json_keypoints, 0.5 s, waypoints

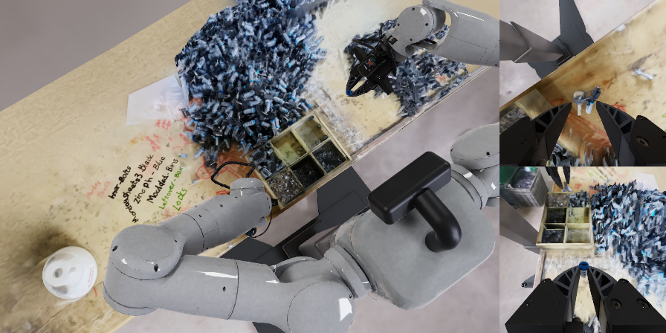R 323 -230 132, 0 53 -85, 100 -1 0, 10. L 242 173 34, 12 -7 -99, 52 85 0, 53. Camera 111 250 1176, 18 -12 -98, -57 -82 -1
{"right": {"points": [322.4, -294.1, 233.9, 307.9, -230.1, 132.4, 337.8, -230.3, 132.4]}, "left": {"points": [228.1, 181.6, 152.4, 261.2, 203.9, 33.5, 223.2, 142.0, 33.5]}}

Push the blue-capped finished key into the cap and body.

{"right": {"points": [322.3, -293.6, 234.4, 312.9, -229.7, 132.8, 332.9, -229.9, 132.8]}, "left": {"points": [229.9, 180.4, 136.4, 263.1, 203.2, 17.5, 224.5, 140.5, 17.5]}}
